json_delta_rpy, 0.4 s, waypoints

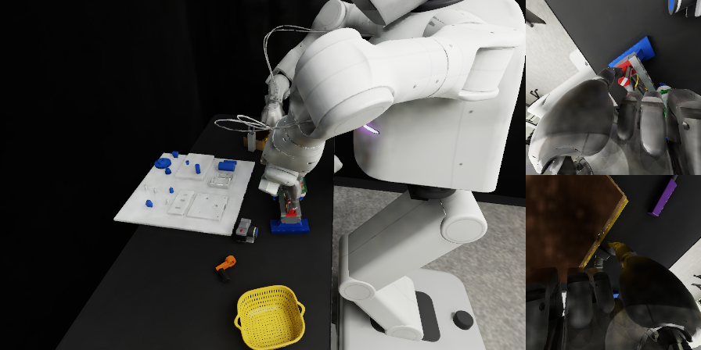R 417 -327 28, 5 -24 -97, -33 -92 21, 15, tips -43 -83 195, -41 -105 195, -24 -78 97, -5 -82 91, 16 -87 80. L 295 156 105, 0 17 -99, 29 -94 -16, 18, tips -43 81 194, -43 108 195, -25 77 99, -5 79 94, 14 83 84. Camera 247 833 733, 15 -78 -61, -98 -19 0

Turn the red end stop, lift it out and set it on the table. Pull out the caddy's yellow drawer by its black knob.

{"right": {"position": {"x": 0.1, "y": -0.1, "z": 0.1}, "rotation": {"roll": -0.2, "pitch": -0.1, "yaw": -0.3}, "grip": 0.00, "index": {"index_x": 0.0, "index_y": 0.1, "index_z": 0.0}}, "left": {"position": {"x": -0.1, "y": -0.7, "z": 2.4}, "rotation": {"roll": 0.2, "pitch": -0.3, "yaw": -23.6}, "grip": 0.00, "thumb": {"thumb_x": -0.1, "thumb_y": -0.2, "thumb_z": 0.1}, "index": {"index_x": 0.0, "index_y": -0.1, "index_z": -0.1}}}
